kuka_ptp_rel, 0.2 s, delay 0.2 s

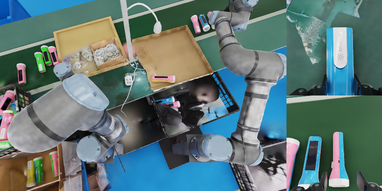R joints -99 -150 -45 -41 96 -15, 952 -560 130, 58 2 -82, 12 -99 6, 51. L joints -49 -93 -138 -40 96 -99, 342 461 28, -8 6 -99, 64 76 -1, 42. Camera -7 39 954, 35 1 -94, -1 -100 -1

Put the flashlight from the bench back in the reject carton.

R: GRIP(51.0)
L: PTP_REL {A1 0.01, A2 0.07, A3 0.07, A4 -0.14, A5 0.00, A6 0.00}
L: GRIP(0.9)
